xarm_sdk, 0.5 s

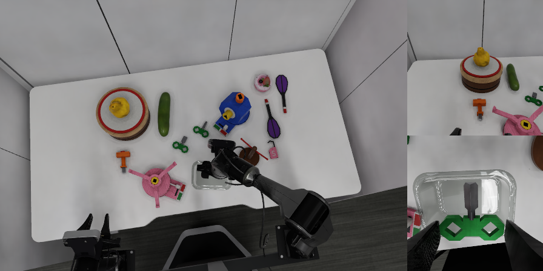R 249 -68 113, 4 7 -100, -20 -98 -7, 62. L 138 288 270, 85 -10 -51, -15 -99 -5, 38. Camera 65 2 1257, 27 -3 -96, -13 -99 0
right.set_servo_cartesian([249.4, -68.3, 112.7, -175.8, -1.8, -11.4])
right.set_gripper_position(531)
left.set_servo_cartesian([137.6, 288.2, 269.6, -174.5, -59.2, -13.4])
left.set_gripper_position(323)

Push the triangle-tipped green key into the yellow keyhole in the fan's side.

right.set_servo_cartesian([316.9, -92.7, 192.3, -158.5, -4.7, -34.6])
right.set_gripper_position(420)
left.set_servo_cartesian([225.5, 239.4, 316.6, -205.9, -68.1, 9.8])
left.set_gripper_position(241)
